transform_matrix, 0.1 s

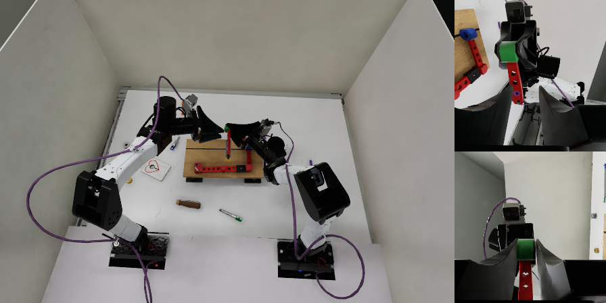R 393 -9 234, 69 71 14, -3 22 -98, 23. L 348 29 267, 32 -91 -25, -3 -28 96, 35. Camera -108 -23 984, 47 2 -88, 5 -100 0
right matrix: 0.726 -0.026 0.688 0.393 -0.667 0.219 0.712 -0.009 -0.169 -0.975 0.142 0.234; gripper: 0.023
left matrix: 0.948 -0.027 0.316 0.348 0.297 -0.276 -0.914 0.029 0.112 0.961 -0.253 0.267; gripper: 0.035

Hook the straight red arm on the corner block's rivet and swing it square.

right matrix: 0.739 0.057 0.672 0.393 -0.659 0.268 0.702 -0.006 -0.140 -0.962 0.236 0.264; gripper: 0.011
left matrix: 0.948 -0.055 0.315 0.346 0.289 -0.272 -0.918 0.030 0.136 0.961 -0.241 0.273; gripper: 0.036
